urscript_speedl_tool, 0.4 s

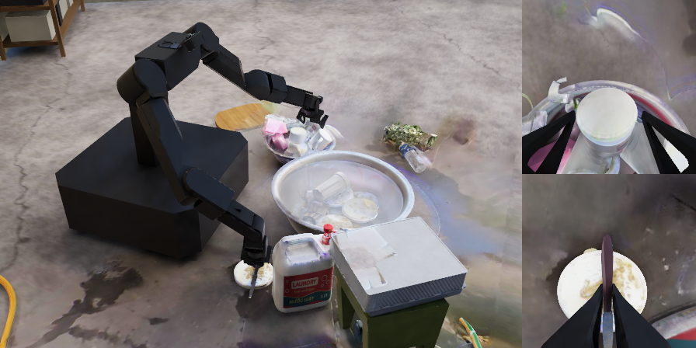R -13 1296 1314, 3 96 29, 99 1 -15, 13. L 259 1202 2191, 16 92 35, 87 4 -50, 98. Camera 1331, 0 56 83, 100 0 0

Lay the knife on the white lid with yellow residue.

speedl(in_tool([0.001, -0.001, 0.002, 0.00, 0.00, 0.00]), a=5) # right
rq_move(255) # right
speedl(in_tool([0.000, 0.000, 0.000, 0.00, 0.00, 0.00]), a=5) # left
rq_move(3) # left
